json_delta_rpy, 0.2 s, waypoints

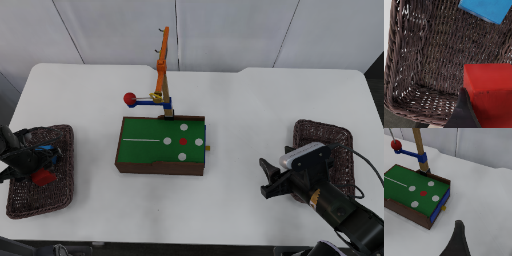R 212 -212 319, 77 34 -53, 41 -91 1, 61. L 250 420 118, 0 1 -100, 50 -87 -1, 49. Camera -20 -15 884, 48 -1 -88, -1 -100 1

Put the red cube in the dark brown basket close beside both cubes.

{"right": {"position": {"x": 0.0, "y": 0.0, "z": 0.1}, "rotation": {"roll": -0.1, "pitch": 0.0, "yaw": 0.0}, "grip": 0.63}, "left": {"position": {"x": -0.5, "y": 22.6, "z": -27.0}, "rotation": {"roll": -0.1, "pitch": -0.1, "yaw": -0.1}, "grip": 0.07}}
